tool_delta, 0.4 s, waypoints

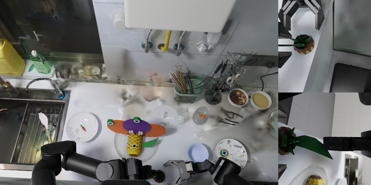R 161 1213 156, -90 41 -14, -16 -1 99, 81. L 81 1151 148, 42 90 6, -89 43 -14, 25. Camera 1252, 2 89 45, 100 -2 0

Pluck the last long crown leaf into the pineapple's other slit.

R496499540500500500501 L501500541500500500499
